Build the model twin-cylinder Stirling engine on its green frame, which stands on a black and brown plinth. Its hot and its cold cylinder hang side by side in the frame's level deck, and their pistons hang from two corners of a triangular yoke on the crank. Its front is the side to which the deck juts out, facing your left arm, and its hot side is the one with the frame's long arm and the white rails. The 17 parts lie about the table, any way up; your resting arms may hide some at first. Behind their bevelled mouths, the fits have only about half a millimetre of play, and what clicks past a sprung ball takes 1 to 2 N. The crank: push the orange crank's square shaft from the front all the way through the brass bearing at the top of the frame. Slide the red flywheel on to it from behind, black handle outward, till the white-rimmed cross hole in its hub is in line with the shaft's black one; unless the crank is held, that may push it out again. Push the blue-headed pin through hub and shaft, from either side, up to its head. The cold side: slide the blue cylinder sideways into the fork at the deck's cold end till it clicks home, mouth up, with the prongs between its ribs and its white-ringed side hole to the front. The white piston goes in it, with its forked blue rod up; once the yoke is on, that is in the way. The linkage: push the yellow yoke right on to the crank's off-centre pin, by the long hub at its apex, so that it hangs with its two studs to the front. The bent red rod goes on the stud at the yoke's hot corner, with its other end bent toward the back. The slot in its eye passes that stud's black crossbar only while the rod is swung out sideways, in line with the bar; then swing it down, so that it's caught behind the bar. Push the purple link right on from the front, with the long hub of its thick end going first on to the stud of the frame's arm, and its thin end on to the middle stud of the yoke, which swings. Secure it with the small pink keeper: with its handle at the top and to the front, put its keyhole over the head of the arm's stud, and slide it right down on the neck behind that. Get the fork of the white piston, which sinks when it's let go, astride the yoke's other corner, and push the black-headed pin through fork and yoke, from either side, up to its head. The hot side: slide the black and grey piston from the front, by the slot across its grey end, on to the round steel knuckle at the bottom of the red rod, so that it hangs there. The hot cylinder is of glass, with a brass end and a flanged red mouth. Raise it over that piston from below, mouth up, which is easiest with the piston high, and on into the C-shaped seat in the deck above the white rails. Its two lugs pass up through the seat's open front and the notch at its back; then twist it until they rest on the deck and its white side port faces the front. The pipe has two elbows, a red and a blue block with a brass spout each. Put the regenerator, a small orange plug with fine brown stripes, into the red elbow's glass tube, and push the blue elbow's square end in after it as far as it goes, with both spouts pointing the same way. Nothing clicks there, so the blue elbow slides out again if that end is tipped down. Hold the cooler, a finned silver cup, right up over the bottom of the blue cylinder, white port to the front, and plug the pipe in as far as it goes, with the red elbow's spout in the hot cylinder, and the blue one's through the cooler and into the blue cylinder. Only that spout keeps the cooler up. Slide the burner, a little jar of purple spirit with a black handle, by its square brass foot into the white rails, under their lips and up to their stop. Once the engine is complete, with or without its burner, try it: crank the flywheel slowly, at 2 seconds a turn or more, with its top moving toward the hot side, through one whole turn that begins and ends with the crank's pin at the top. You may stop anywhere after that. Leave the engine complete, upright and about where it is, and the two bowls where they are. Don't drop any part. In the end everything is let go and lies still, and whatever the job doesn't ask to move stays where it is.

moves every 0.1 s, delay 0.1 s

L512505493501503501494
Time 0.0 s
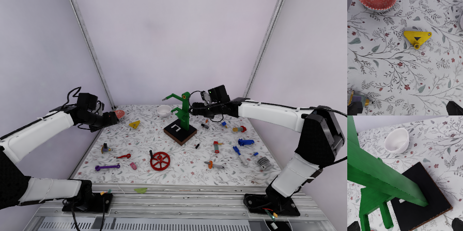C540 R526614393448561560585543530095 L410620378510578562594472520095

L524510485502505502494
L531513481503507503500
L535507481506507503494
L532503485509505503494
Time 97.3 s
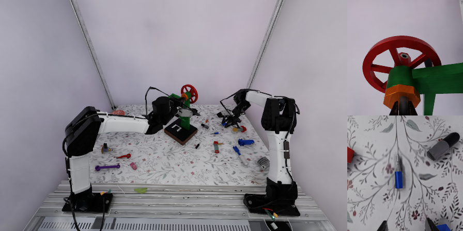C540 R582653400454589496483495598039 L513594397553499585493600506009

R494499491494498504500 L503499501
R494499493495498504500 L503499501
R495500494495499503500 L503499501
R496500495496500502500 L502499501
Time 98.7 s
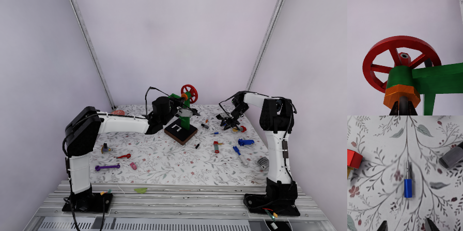C540 R579657397451587490480500598039 L513594397553499585493600506009

R489521503 L502499501
R490522500 L503499501
R489522499 L503499501
R492517499 L502499501
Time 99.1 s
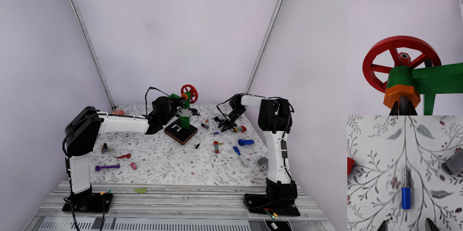C540 R577661397451587491480499598039 L513594397553499585493600506009

R493516499 L502499501
R494515499 L503499501
R493517497 L503499501
R492517497 L503499501
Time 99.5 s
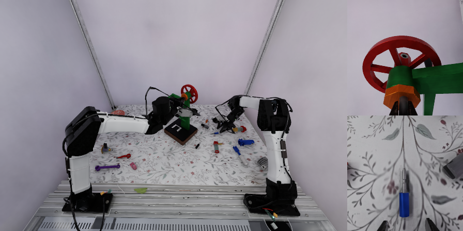C540 R575663398451587492480498598039 L513594397553499585493600506009

R492517496 L502499501
R494515497 L502499501
R496512497 L502499501
R497510497 L503499501
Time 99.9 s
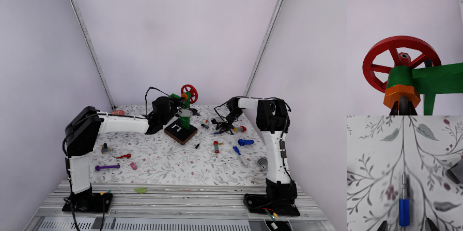C540 R574665398451587491480498598039 L513594397553499585493600506009

R497510496 L503499501
R497509496 L503499501
R497509496 L503499501
R497507497 L503499501
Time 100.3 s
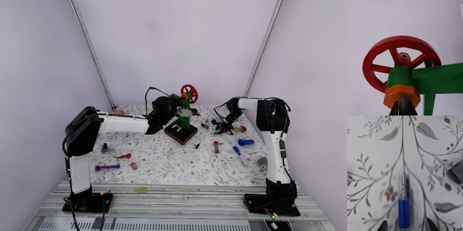C540 R574666397451587491480499598039 L513594397553499585493600506009

R498505499 L503499501
R499503500 L503499501
L502499501
L503499501
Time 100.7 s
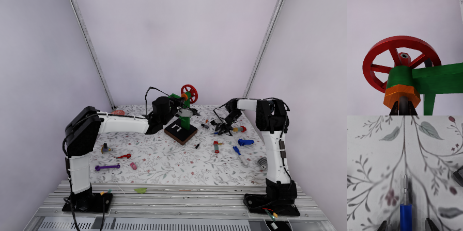C540 R573668397451587491480499598039 L513594397553499585493600506009

L503499501
L503499501
R500500499500500501461 L503499501
R501500499500500501461 L503499501
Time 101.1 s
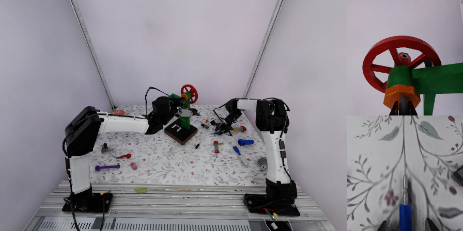C540 R573668397451587491481499598030 L513594397553499585493600506009

R501499499500500501478 L503499501
R501499500501500500489 L503499501
R501499500501500500489 L503499501
R501499500501500499489 L503499501
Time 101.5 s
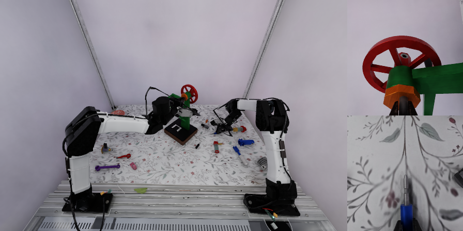C540 R573668397450586491481499598011 L513594397553499585493600506009

R502499501 L502499501
L503499501
R502499501 L503499501
R502499500 L503499501
R502499500 L503499501
R502499501 L503499501
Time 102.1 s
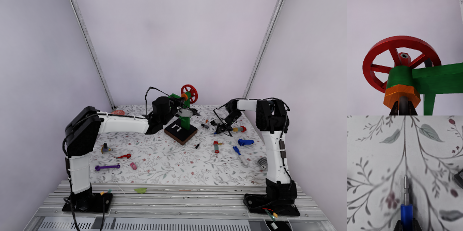C540 R572668396450586491481499598011 L513594397553499585493600506009

R502499501 L503499501
R502499501 L502499501
L503499501
R502499501 L503499501
R502499501 L503499501
L502499501
L502499501
R501491500500500500490 L502499502504501504492
R500483498499500500490 L502500502507500507492
R494471500500506502490 L502500502510500511492
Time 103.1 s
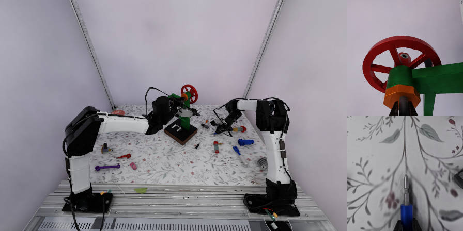C540 R573668396450586491481499598011 L513594397553499585492599507009

R488460502502512505490 L502500502513500512492
R479449506504518509490 L502500502514500513492
R471445505504521513490 L502500502515500513492
R464446507504522517490 L502500502511500509492
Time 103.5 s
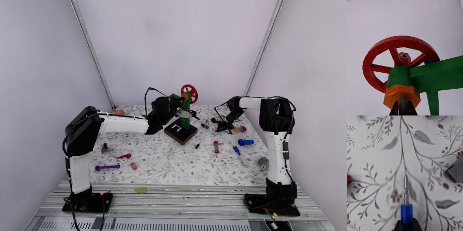C540 R572660396451587497491499600011 L513594397553497584481597515009

R461450507502523521490 L503500501508500506492
R461451508501522523490 L503500501505500503492
R461448510500521525490 L503500501504500501492
R468458510501515521490 L503500501503500501492
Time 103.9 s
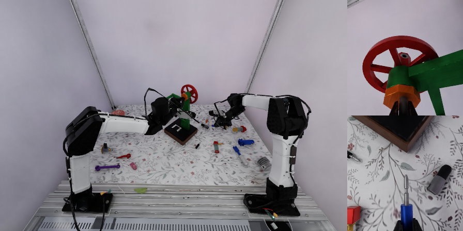C540 R564648396443582510514498599011 L512594397554496584475595521009

R468456509500513523490 L503500501503500500492
R467455506499512524490 L503500501
R471461504500509521490 L503500501
R468454504500508523490 L503500501
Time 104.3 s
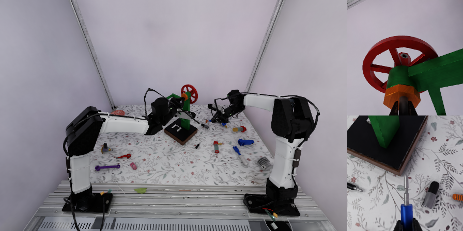C540 R557640398435574518530502595011 L512594397554496584474594522009

R466449505500508525490 L503500501
R471456504500506522490 L503500501
R469452502499505524490 L503500501
R468448502498505525490 L503499501
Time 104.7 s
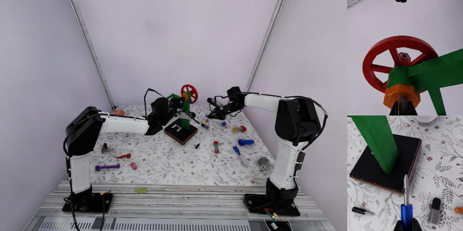C540 R550630400428565524539510591011 L512594397554495584474594522009

R471454501498503523490 L503500501
R470452501498501523490 L503500501
R471452500498500523490 L503500501
R472453500497499523490 L503500501
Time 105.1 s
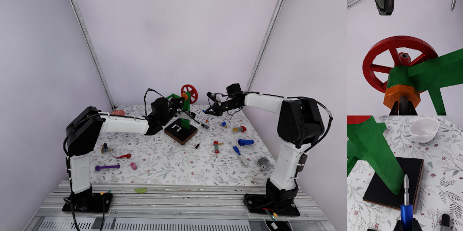C540 R544622401421555527544521587011 L512594397554495584474594522009

R478459498500498519490 L503500501
R480460497501497517490 L503500501
R482462497502496515490 L503500501
R482464496501495514490 L503500501
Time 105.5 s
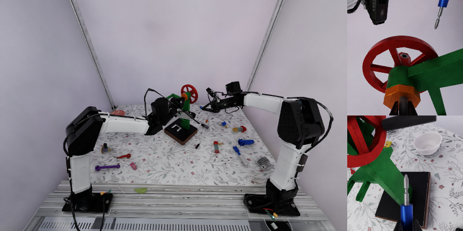C540 R539615402416546528545531584011 L512594397554495584474594522009

R483466496502494513490 L503500502
R485466496503494512490 L503500501
R485466498504495512490 L503500501
R486465498505495511490 L503500501
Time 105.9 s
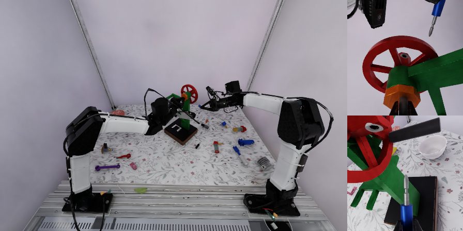C540 R537612401413542526543539581011 L512594397554495584474594522009

R485464498506494511490 L503500501
R487465498506494511490 L503500501
R488467498507494509490 L503499501
R490469498508494508490 L503500501
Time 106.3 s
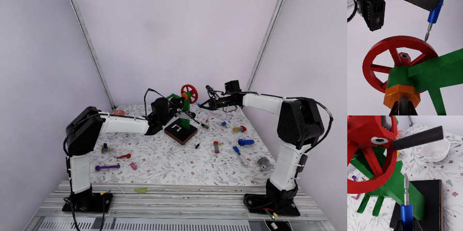C540 R535610402412539526542543580011 L512594397554495584474594522009

R491471498508494507490 L503500501
R491471498509494507490 L503500501
R492471498509494507490 L503500501
R492474498508494506490 L503500501
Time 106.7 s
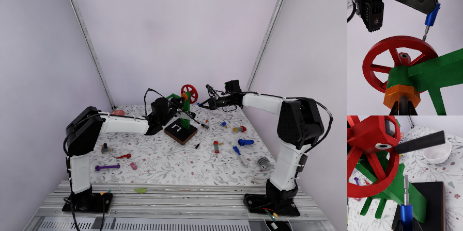C540 R535609402411537525541543580011 L512594397554495584474594522009

R495480498506496504490 L503500501
R497488498504497502490 L503500501
R499496498 L503500501
L503500501
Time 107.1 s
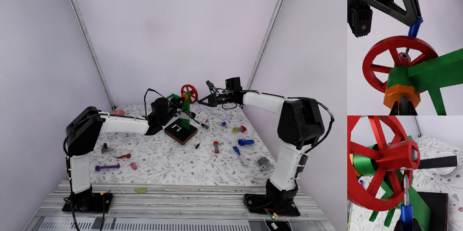C540 R533602401408531524535540585011 L512594397554495584474594522009

R501502500 L503500501
R501502500 L503499501
R501502500 L503500501
R501502500 L503499501
R501502500 L503500501
R501502500 L503500501
R501502500 L503499501
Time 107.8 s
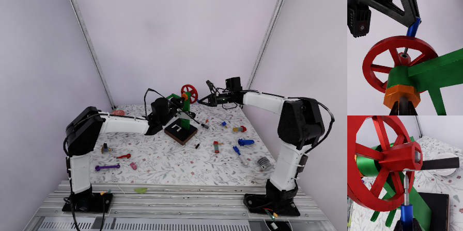C540 R533602401408531523534539585011 L512594397554495584474594522009

R501502500 L503500501
R501502501 L503500501
L503500501
L503499501
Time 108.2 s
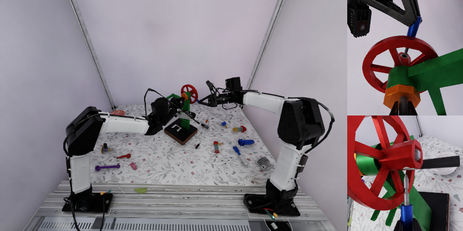C540 R533602401408531523534540585011 L512594397554495584474594522009

L503500501
L503500501
R500499503498501501490 L503500501
R498497504497502502490 L503500501
R498498504497501502490 L503500501
R499500503497501501490 L503500501
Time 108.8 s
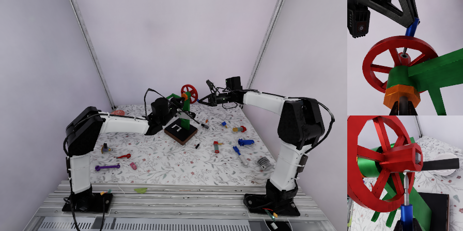C540 R533601401408531523535540585011 L512594397554495584474594522009

R499501503 L503500501
R499503503 L503500501
R499505502 L503500501
R499505502 L503500501
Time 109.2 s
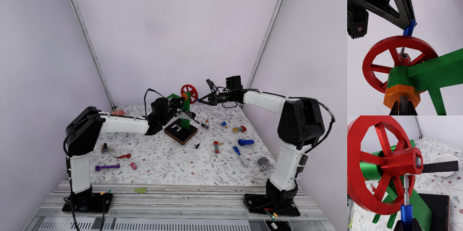C540 R533600401408531523535540585011 L512594397554495584474594522009

R499505502 L503500501
R499505502 L503500501
R499505502 L503500501
R499504502 L503500501
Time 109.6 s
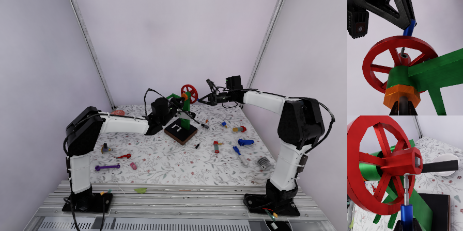C540 R533600401408531523535541584011 L512594397554495584474594522009

R499504502 L503499501
R499504502 L503500501
R499503501 L503500501
L503499501
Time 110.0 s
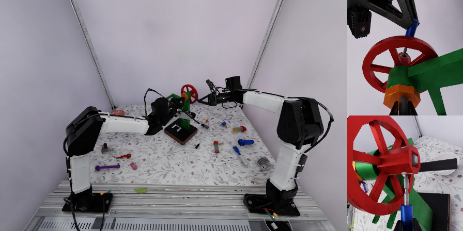C540 R533601402408531523535542583011 L512594397554495584474594522009

L503499501
L503500501
L503500501
R499498501 L503500501
R498497502501501499490 L503500501
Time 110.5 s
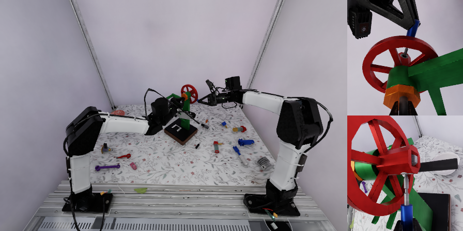C540 R532601402408531523535542584011 L512594397554495584474594522009

R496496503 L503500501
R496495504502501499490 L503500501
R496495504 L503500501
R496494504502501499490 L503500501
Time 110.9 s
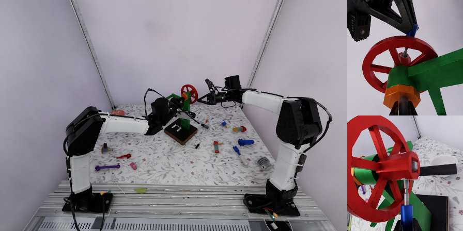C540 R531601403408531525536540584011 L512594397554495584474594522009

R497495503 L503500501
R498497501 L503500501
L503500501
L503500501
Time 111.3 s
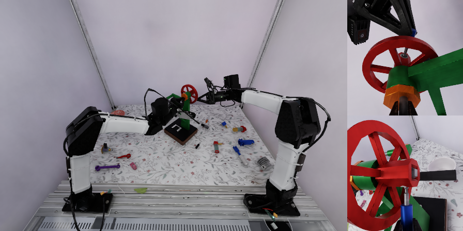C540 R530600404409531526537539584011 L512594397554495584474594522009

L503500501
L503500501
L503500501
L503500501
L503500501
L503500501
L503500501
L503500501
L503500501
R499496500501500501490 L503500501
R497493502502500502490 L503499501
R495489503503500502490 L503500501
R494486505505500503490 L503500501
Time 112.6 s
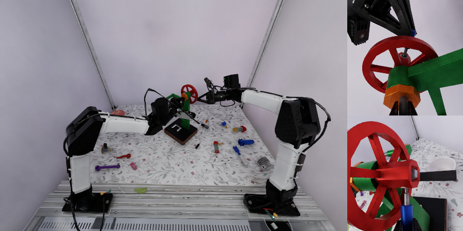C540 R530599404409532526538539584011 L512594397554495584474594522009

R492484507505500502490 L503500501
R491484507505500502490 L503500501
R490482508506499502490 L503499501
R491483508505499502490 L503500501
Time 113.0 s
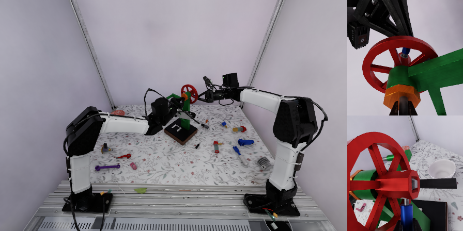C540 R528598406409531527538539584011 L512594397554495584474594522009

R494485505504499502490 L503500501
R496487503504499502490 L503500501
R496487503506499502490 L503500501
R496487503506500502490 L503499501
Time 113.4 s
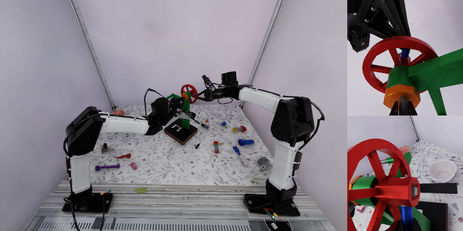C540 R528597406409532526538540583011 L512594397554495584473594522009

R496487503506499502490 L503500501
R496487503506499502490 L503500501
R496488503506500502490 L503500501
R496488503507500502490 L503500501
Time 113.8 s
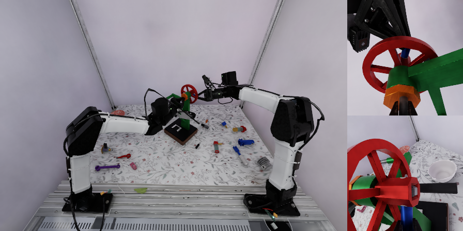C540 R528597406409532526538541583011 L512594397554495584473594522009

R496488503507500502490 L503500501
R496488503507500502490 L503499501
R496488503507500502490 L503499501
R496488503507500502490 L503500501
R496488503506500502490 L503500501
R496488503507500502490 L503500501
R496488503507500502490 L503499501
R498495502503500501509 L503500501
R500501500500500500500 L503499501
R500501500500500500514 L503500501
R500501500500500500510 L503500501
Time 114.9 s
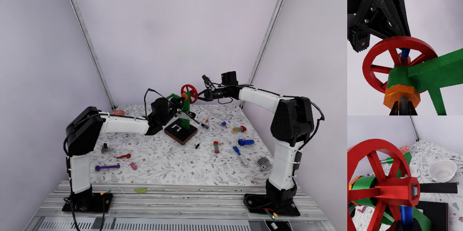C540 R527597407409532526538541583013 L512594397554495584473594522009

R501503499499500499506 L503500501
R506512498494501498500 L502500501
R506512497494501498500 L503499501
R505512497494501498500 L502499501
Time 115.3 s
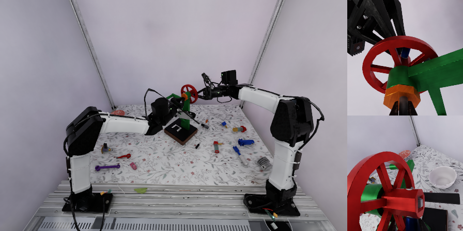C540 R526594407408529527537537585022 L512594397554495584474594522009

R507511495494500498500 L503500501
R509509493495500498500 L503499501
R514506492495500498500 L503500501
R519502491497500499500 L503499501
R531497488 L502499501
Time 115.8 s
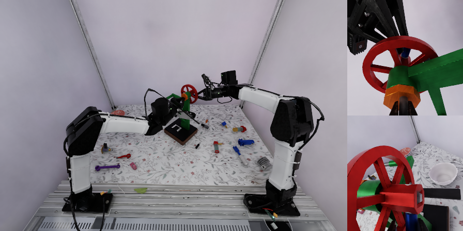C540 R527595407409531526537540584022 L512594397554495584474594522009

R539490483 L502499501
R541492472500497496500 L503499501
R539498462500495493500 L503499501
R527505463499494493500 L503499501
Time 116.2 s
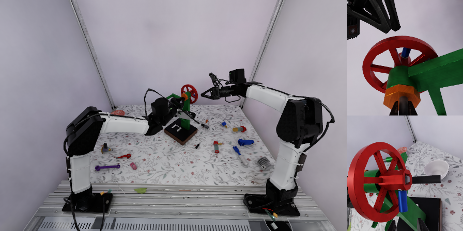C540 R538593405410532528540539583022 L512594397554495584474594522009

R520519459497492490500 L502499501498501496492
R517530457497491487500 L503499501495501493492
R516535456497490485500 L503500501493501491492
R522537457498490483507 L503499501491501489492
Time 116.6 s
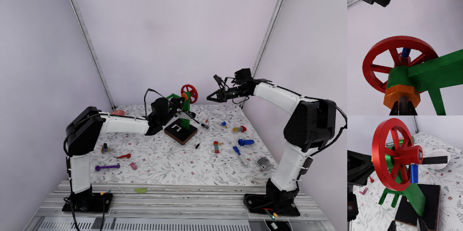C540 R543595396411540523537534586022 L512594397554495584475595521009

R528536459499491481507 L503499500490501488492
R530535463499492482505 L503499500490501489492
R535537464499492481500 L503499500489501489492
R537537466499491481500 L503499500488501489492
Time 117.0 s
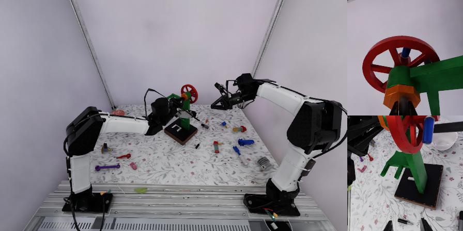C540 R549604387416552516534527590028 L513594397554495584484597516009

R537536467498492481500 L503499500488501489492
R540536469498491481507 L503499501487501489492
R541536470498491480507 L503499500486501489492
R542533471498491481500 L503499501486500489492
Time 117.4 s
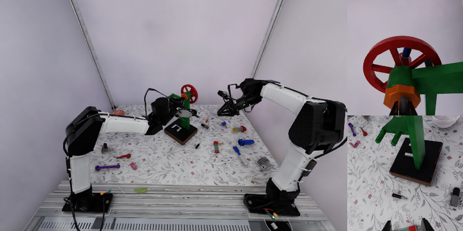C540 R559612382425565512532520593032 L513594397554496584493599509009

R544535473497490481500 L503499501489500491540
R545535474497490481500 L503499501492500494540
R544534475497490481500 L503500500494500497540
R545537477495490481506 L503505495495500500509
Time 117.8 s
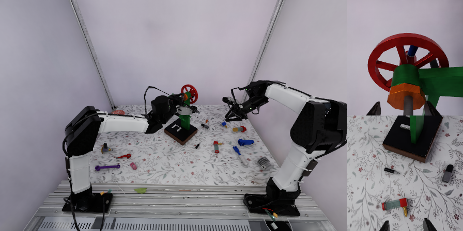C540 R571620379436576511528511595035 L512592398553497585502600503048

R546538478495489481506 L503506491495501501505
R545537479494490482500 L502506489495501501500
R546539480493490481500 L499506485495501501500
R546540481492490480500 L497507481495501502500
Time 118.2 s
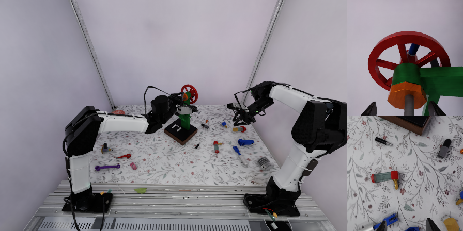C540 R584627378449586509523503597040 L512592398553497585503600502055

R542537482492490482500 L496505479496501502500
R543538482493489481507 L491499471497501500500
R544538483493489480507 L486496464
R539534485494490482505 L487496464
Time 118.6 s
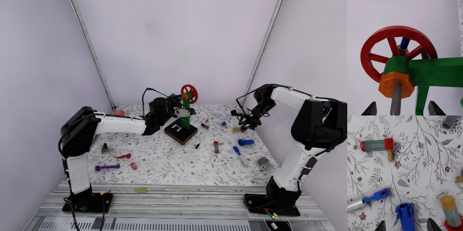C540 R596635377464593506515499599044 L508595396553500585500600500055

R536532488494491482500 L495492470
R532530489495491483500 L501492480
R530528488494492485500 L503498486
R526526488494494487500 L504503487497502500500
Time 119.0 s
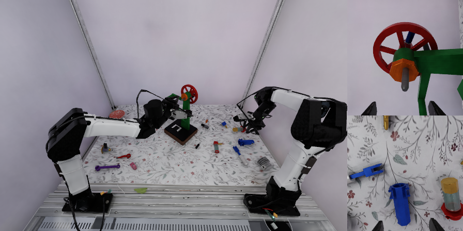C540 R605641377479598505507496600047 L505593391552498585502600501055

R523524488494495488506 L504502487497502500500
R519522487494495489506 L504502487497502500500
R516521487494495490500 L504501488
R514519487494495491500 L503500491
